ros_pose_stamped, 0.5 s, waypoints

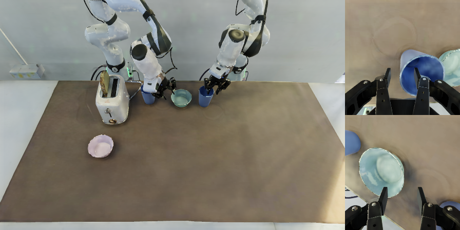R 354 -48 96, -17 34 -93, 40 -84 -38, 49. L 332 190 97, 1 -12 -99, 8 -99 12, 48. Camera 1047 -36 891, -58 1 -82, 0 100 1
right_pose: {position: {x: 0.3537, y: -0.0480, z: 0.0965}, orientation: {x: -0.957, y: -0.216, z: 0.045, w: 0.187}}
right_gripper: {position: 0.0486}
left_pose: {position: {x: 0.3324, y: 0.1899, z: 0.0971}, orientation: {x: 0.997, y: 0.039, z: 0.005, w: 0.059}}
left_gripper: {position: 0.0477}

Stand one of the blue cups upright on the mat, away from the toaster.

right_pose: {position: {x: 0.3534, y: -0.0419, z: 0.0834}, orientation: {x: -0.960, y: -0.207, z: 0.041, w: 0.185}}
right_gripper: {position: 0.0484}
left_gripper: {position: 0.0481}
